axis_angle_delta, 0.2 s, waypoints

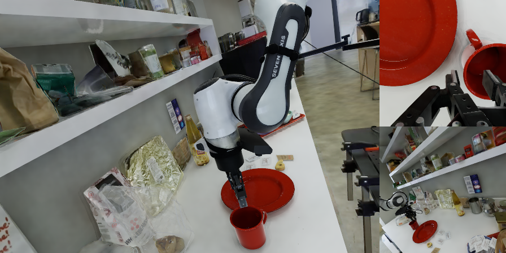R 518 235 113, -1 -1 -100, -42 91 0, 35. Camera 332 716 525, 47 -83 -29, -87 -38 -31

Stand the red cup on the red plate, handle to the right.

position: 0.3 0.1 -1.4; rotation: 0.02 -0.06 -1.00 0.9; gripper: 3.6
